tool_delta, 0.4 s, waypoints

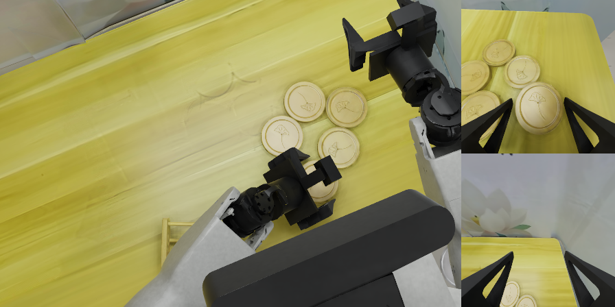R 221 993 394, -36 34 87, 92 -2 39, 90. L 157 1226 168, 62 71 33, 46 1 -89, 89. Camera 1249, 0 98 17, 100 0 0

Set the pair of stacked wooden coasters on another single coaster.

R500500500500500500499 L487502508500514499501
